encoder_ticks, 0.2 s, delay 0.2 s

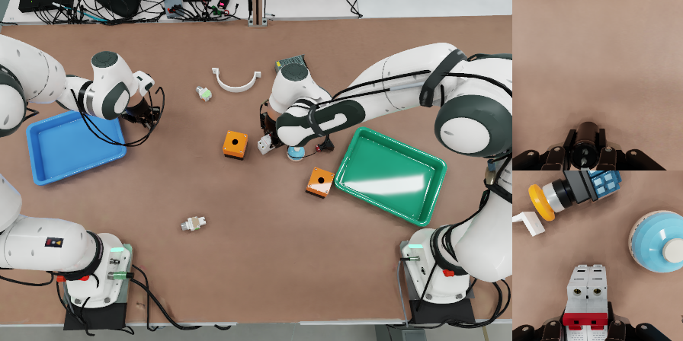R joints 30 35 20 -112 -4 149 109, 389 -24 43, -8 15 -99, -86 -51 -1, 37. L joints -5 21 -6 -138 8 158 -24, 480 428 24, 0 0 -100, 10 -100 0, 28. Camera -91 17 1036, 35 1 -94, -1 -100 -1
2386,2443,2271,773,2006,3742,3286,37,1990,2284,1974,476,2135,3849,1778,28

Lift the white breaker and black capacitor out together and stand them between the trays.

2386,2443,2271,773,2006,3742,3286,61,1991,2279,1973,473,2134,3846,1779,52
